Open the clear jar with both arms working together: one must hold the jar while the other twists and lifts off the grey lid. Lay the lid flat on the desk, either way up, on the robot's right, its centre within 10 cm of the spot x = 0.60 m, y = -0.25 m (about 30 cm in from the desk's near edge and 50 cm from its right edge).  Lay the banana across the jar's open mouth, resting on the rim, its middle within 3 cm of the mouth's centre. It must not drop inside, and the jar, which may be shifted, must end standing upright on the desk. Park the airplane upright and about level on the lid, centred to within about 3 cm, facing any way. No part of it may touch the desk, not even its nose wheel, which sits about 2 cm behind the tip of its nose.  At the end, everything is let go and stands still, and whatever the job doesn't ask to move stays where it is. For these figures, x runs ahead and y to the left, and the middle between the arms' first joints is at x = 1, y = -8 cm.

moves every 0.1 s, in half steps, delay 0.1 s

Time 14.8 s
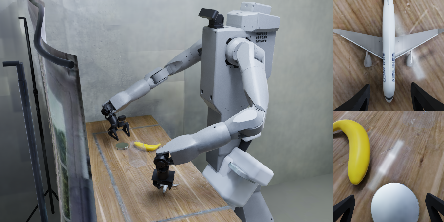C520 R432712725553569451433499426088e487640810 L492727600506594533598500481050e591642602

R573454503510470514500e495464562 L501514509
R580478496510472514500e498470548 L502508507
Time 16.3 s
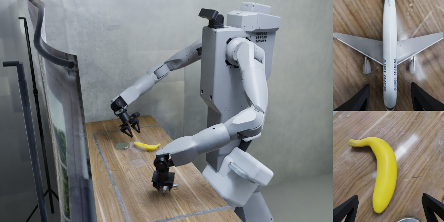C520 R452713721555577467450499413079e488638818 L493729602506594533598500481050e591643603

R549558475501494498500
R545556474
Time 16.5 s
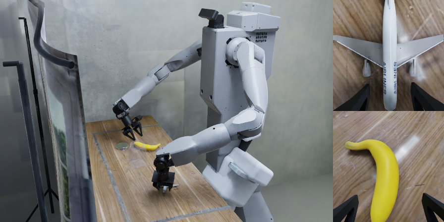C520 R455717719555577468451499413079e489640817 L493729602506594534598500481050e591643603

R542550477
R531540484
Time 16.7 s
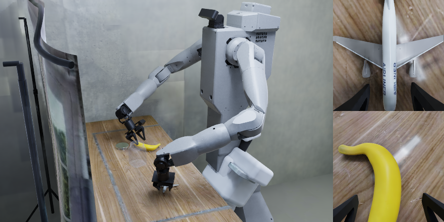C520 R459722717556577468452499412079e490642815 L493729602506594534598500481050e591643603

R525532490
R518524491
